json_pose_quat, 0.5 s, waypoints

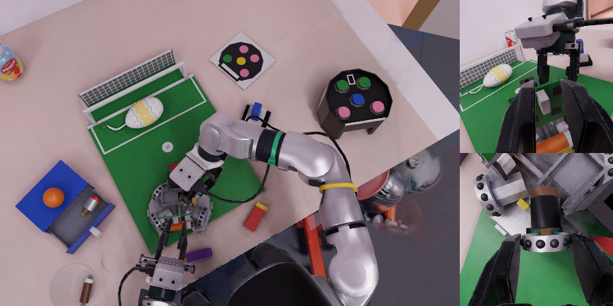R 317 -16 60, -16 45 -88, 94 33 0, 41. L 242 63 141, 75 -66 -1, -65 -74 -19, 21. Camera 93 36 915, 27 -17 -95, -52 -85 0
{"right": {"position": [0.317, -0.016, 0.060], "rotation": [0.200, -0.560, -0.791, -0.140], "gripper": 0.041}, "left": {"position": [0.242, 0.063, 0.141], "rotation": [0.184, 0.636, -0.314, 0.681], "gripper": 0.021}}

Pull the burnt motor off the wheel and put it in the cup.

{"right": {"position": [0.302, -0.008, 0.128], "rotation": [0.168, -0.527, -0.814, -0.179], "gripper": 0.000}, "left": {"position": [0.254, 0.054, 0.172], "rotation": [0.202, 0.652, -0.428, 0.592], "gripper": 0.036}}
